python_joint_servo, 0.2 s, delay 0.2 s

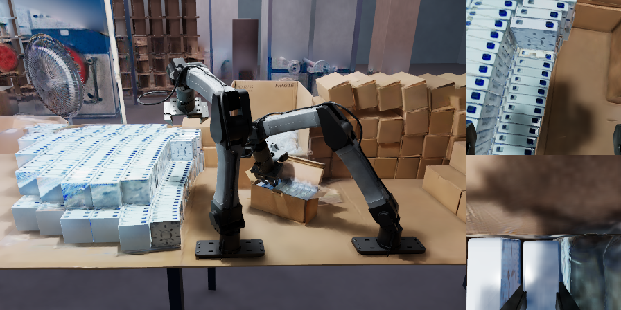R joints 60 126 108 -79 27 100, 264 76 90, 34 -32 -88, -62 -78 4, 19. L joints 30 84 96 -65 14 17, 333 377 304, 63 8 -77, 13 -99 0, 98. Camera -912 252 664, 93 -3 -37, -3 -100 0
right.servo_j([1.056, 2.207, 1.882, -1.373, 0.478, 1.747])
right.gripper.move(0.019)
left.servo_j([0.516, 1.459, 1.671, -1.137, 0.241, 0.299])
left.gripper.move(0.098)

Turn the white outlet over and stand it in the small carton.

right.servo_j([1.055, 2.204, 1.850, -1.318, 0.481, 1.740])
right.gripper.move(0.000)
